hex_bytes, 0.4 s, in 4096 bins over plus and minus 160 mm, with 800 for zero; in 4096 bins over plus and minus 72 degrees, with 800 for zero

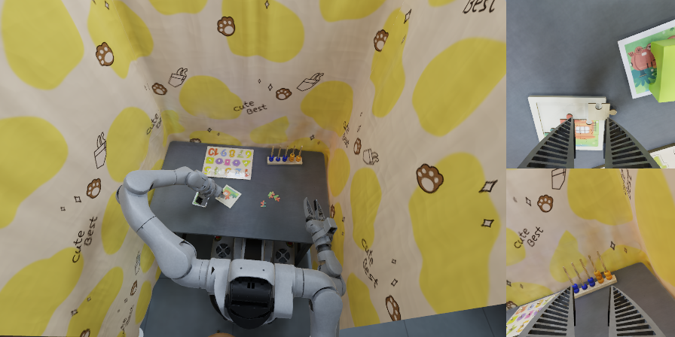R 310 1171 563, -8 17 98, 91 41 0, 47. L -155 1350 691, 22 93 29, -82 2 57, 40. Camera 1384, 2 84 54, 100 -2 0

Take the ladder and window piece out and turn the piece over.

8008008008008008009B08858C77F480A6D87F8A91
